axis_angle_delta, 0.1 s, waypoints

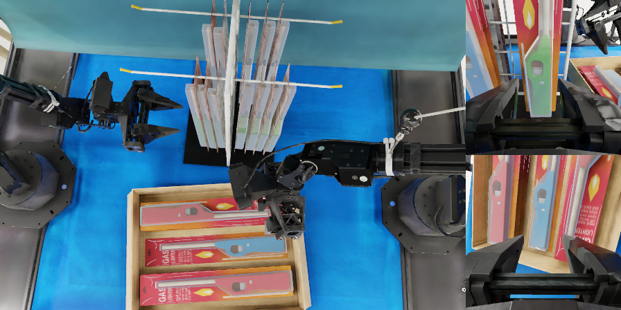R -58 -85 135, -40 27 -88, 91 24 -34, 50. L 143 121 156, -1 -100 1, -100 1 1, 50. Camera -141 -16 916, 27 1 -96, 6 -100 1

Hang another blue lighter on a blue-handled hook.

right position: -2.4 3.0 0.1; rotation: -0.67 -0.74 -0.04 13.9; gripper: 5.0
left position: 0.1 0.0 0.1; rotation: 0.75 -0.65 0.10 0.1; gripper: 5.0
